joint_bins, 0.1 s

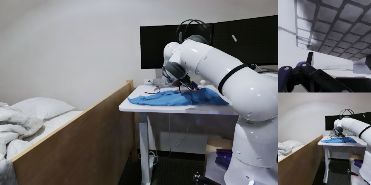R joints -21 61 -56 -74 3 116 84, 696 271 14, 34 -61 -72, 81 58 -12, 88. Camera -525 116 300, 84 48 -24, 49 -87 -5

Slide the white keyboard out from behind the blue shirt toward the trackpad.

128 128 128 128 128 128 128 255
